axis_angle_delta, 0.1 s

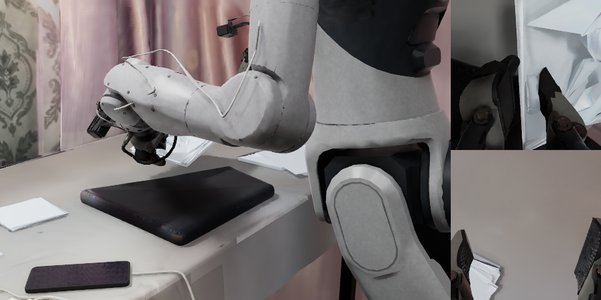R 475 -344 165, 33 23 -91, 26 -95 -14, 88. L 369 137 80, 37 -63 -69, 1 -74 68, 14. Camera -445 994 451, 57 -77 -30, -80 -60 0

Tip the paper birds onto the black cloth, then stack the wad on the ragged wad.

right position: 0.0 0.0 0.0; gripper: 8.9
left position: -0.6 3.0 -0.2; rotation: -0.02 0.00 -1.00 2.0; gripper: 0.0
